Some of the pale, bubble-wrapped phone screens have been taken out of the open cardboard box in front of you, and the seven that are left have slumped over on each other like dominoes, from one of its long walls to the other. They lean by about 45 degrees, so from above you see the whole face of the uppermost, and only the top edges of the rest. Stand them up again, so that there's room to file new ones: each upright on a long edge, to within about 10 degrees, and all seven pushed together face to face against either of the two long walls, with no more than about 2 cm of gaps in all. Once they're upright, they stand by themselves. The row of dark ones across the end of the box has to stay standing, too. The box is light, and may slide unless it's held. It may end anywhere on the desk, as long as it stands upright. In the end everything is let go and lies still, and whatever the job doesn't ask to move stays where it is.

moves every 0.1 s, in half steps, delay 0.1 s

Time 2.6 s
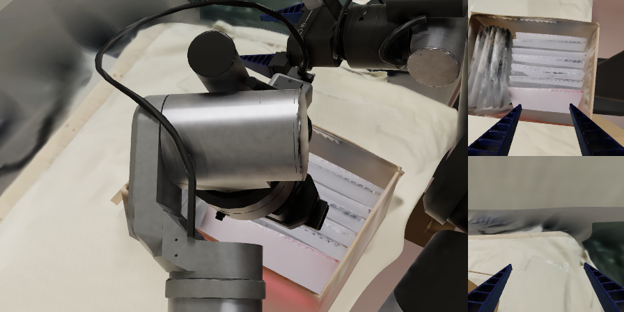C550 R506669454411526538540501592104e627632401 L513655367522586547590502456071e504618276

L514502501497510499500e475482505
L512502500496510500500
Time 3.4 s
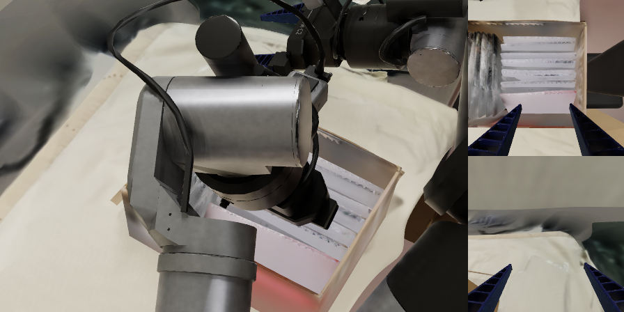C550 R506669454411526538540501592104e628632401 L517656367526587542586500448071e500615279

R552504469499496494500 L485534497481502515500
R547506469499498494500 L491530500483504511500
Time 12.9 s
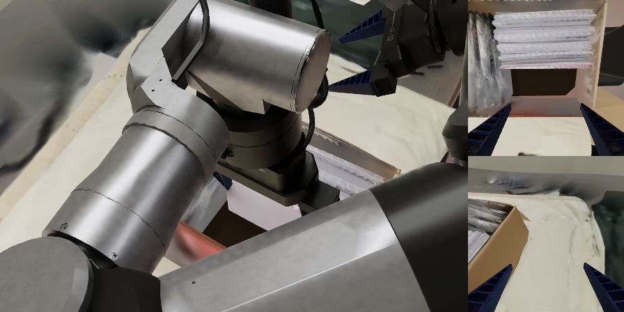C550 R536664435417553521525501597103e656611405 L511657367515596524585500447102e480591293

R493484513 L495486496504500498500
R495486512 L495486496505498497500
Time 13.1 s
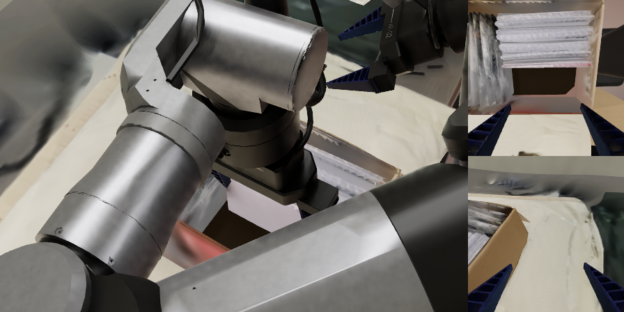C550 R536663435417553521525501597103e656611405 L511655367515596525585500447102e480590291

R495486512 L495486496
R495486512 L497486495504500498500
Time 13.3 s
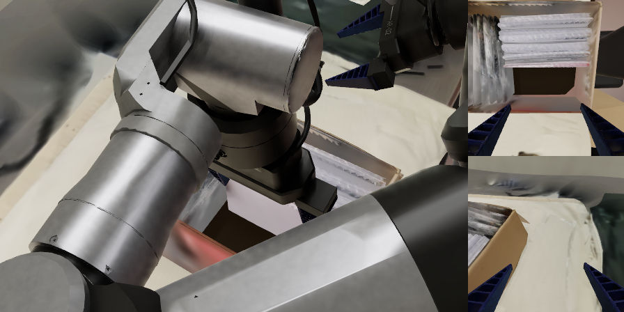C550 R535663436417553521525501597103e656611406 L511654366516595526585500447102e480589289

R494488510 L496490497
R496490509 L497496499
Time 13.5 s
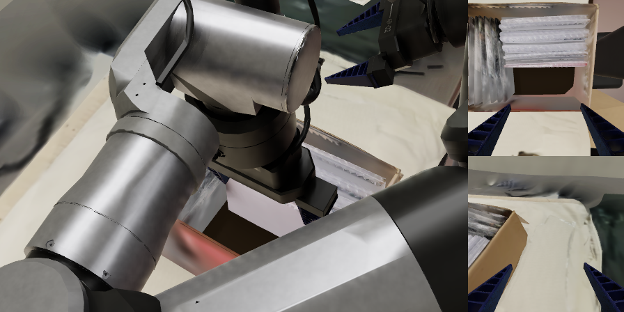C550 R535662436417553521525501597103e655611406 L511652366517595527585500447102e480588288

R498492508
R498492508
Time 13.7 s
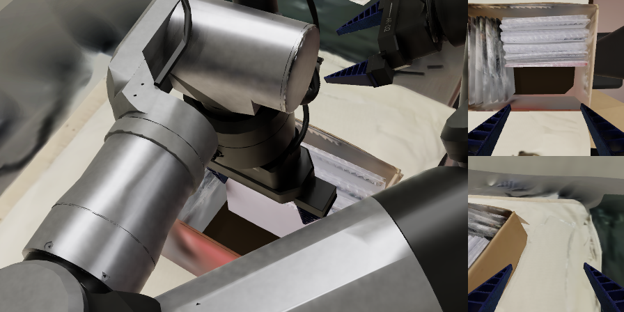C550 R535662436417552521525501597103e655611407 L511652366517595527585500447102e480588288

R498494508
R498494508
R498496505
R499496503
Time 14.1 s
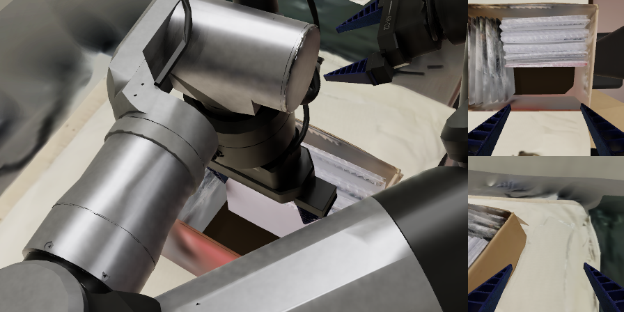C550 R535661437417552521525500597103e655611407 L511652366517595527585500447102e480588288

hold
hold
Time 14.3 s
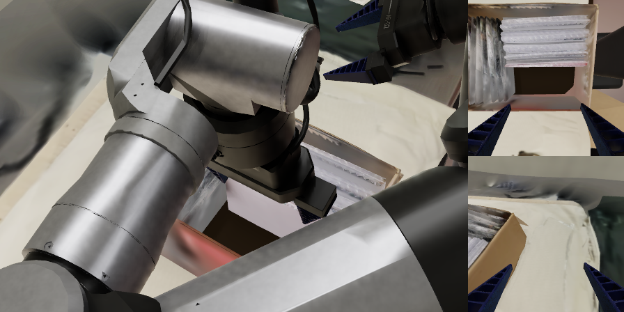C550 R535661437417552521525500597103e655611407 L511652366517595527585500447102e480588288

hold
hold
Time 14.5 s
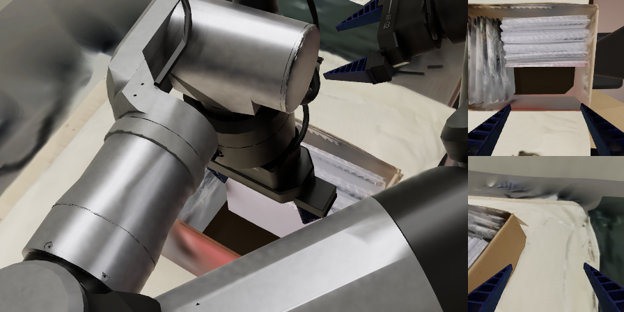C550 R535661437417552521525500597103e655611407 L511652366517595528585500447102e480588288

hold
hold
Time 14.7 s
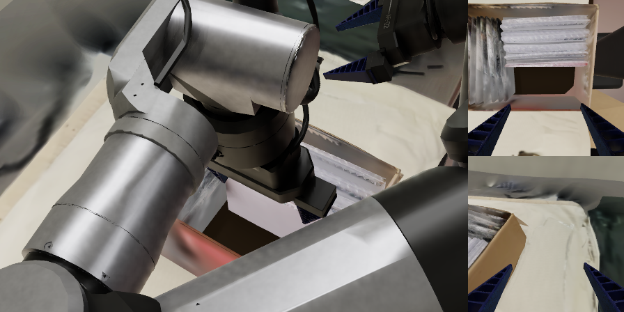C550 R535661437417552521525500597103e655611407 L511652366517595528585500447102e480588288

hold
hold
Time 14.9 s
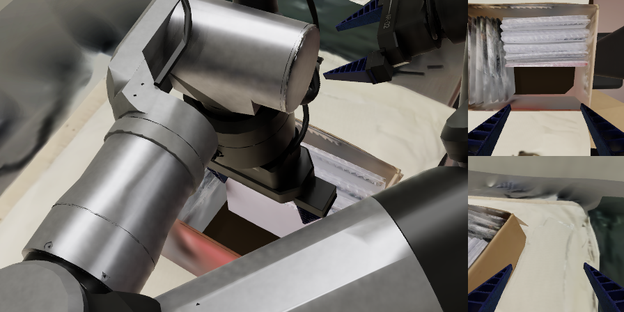C550 R535661437417552521525500597103e655611407 L511652366517595528585500447102e480588288

hold
hold
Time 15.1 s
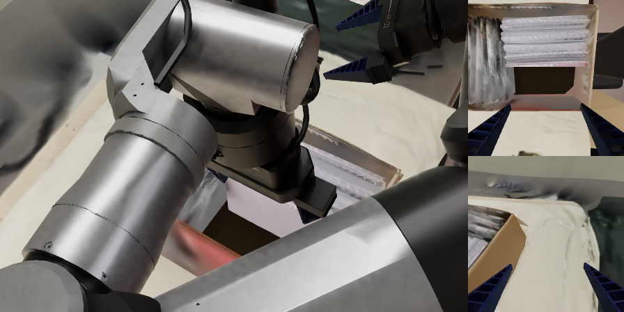C550 R535661437417552521525500597103e655611407 L511652366517595528585500447102e480588288

hold
hold
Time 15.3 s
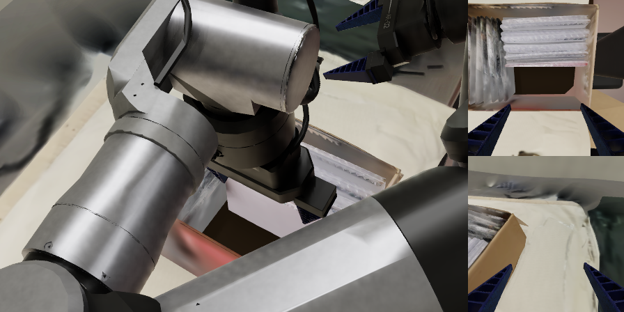C550 R535661437417552521525500597103e655611407 L511652366517595528585500447102e480588288

hold
hold
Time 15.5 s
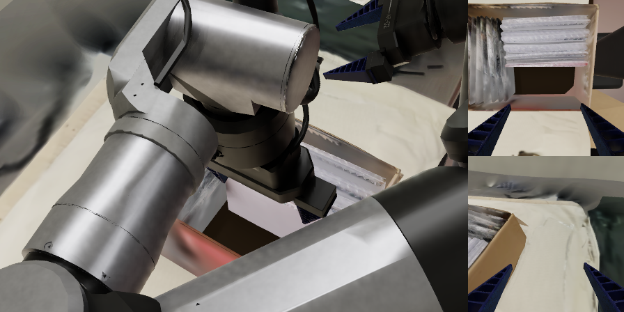C550 R535661437417552521525500597103e655611407 L511652366517595528585500447102e480588288

done
